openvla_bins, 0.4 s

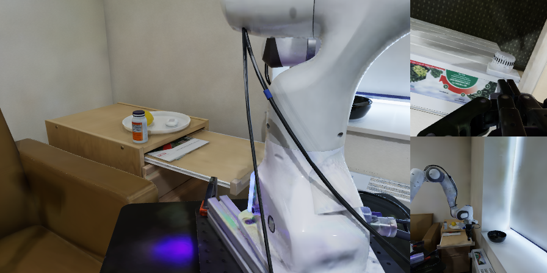R 299 -14 999, 1 93 37, -94 -12 32, 0. Camera 412, 0 -94 -34

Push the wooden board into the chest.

109 158 118 131 141 145 0
